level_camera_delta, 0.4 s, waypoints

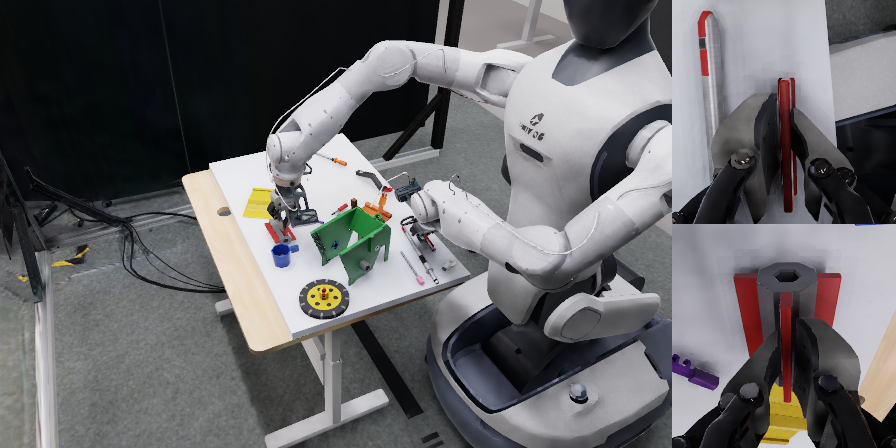R -147 925 1131, -13 99 -7, -89 -14 -43, 6. L 246 950 1130, 5 84 55, 93 -24 29, 6. Camera 971, 0 63 78, 100 0 0

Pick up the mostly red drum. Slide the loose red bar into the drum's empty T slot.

R502468501501501500494 L502468497499500499494
